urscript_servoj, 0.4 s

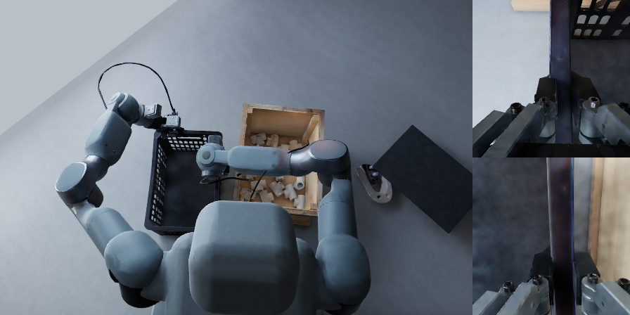R joints 1 85 -72 82 146 -4 72, 386 102 190, 11 -1 -99, 0 -100 1, 14. L joints 11 -48 38 -49 -18 -10 67, 537 237 200, 2 -60 -80, -100 -1 -2, 11. Camera -13 6 1585, 32 2 -95, 5 -100 -1
servoj([0.0213, 1.4887, -1.2542, 1.4240, 2.5472, -0.0719, 1.2625]) # right
rq_move(220) # right
servoj([0.1914, -0.8320, 0.6710, -0.8519, -0.3062, -0.1736, 1.1737]) # left
rq_move(227) # left

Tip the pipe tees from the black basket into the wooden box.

servoj([0.0091, 1.4955, -1.2573, 1.4221, 2.5407, -0.0691, 1.2474]) # right
rq_move(255) # right
servoj([0.1949, -0.8363, 0.6769, -0.8328, -0.3054, -0.1790, 1.1840]) # left
rq_move(255) # left
